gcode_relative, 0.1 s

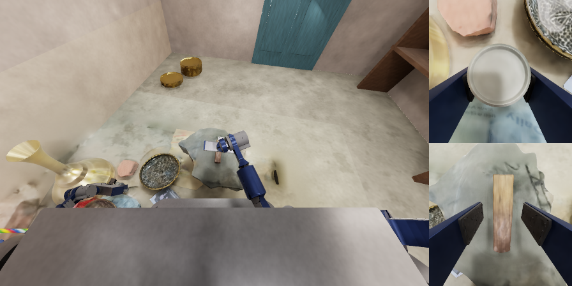R 565 -33 313, 53 1 -85, -8 -99 -6, 57. L 424 584 83, 43 -6 -90, -13 -99 0, 44. Base. Camera 120 -1 973, 59 -1 -81, 0 -100 1

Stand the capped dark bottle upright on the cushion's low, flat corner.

T1 G91 G1 X0.0 Y0.0 Z0.0 A0.0 B0.0 C0.0 S57.9
T2 G91 G1 X0.3 Y0.6 Z1.6 A0.0 B0.0 C-0.1 S0.0
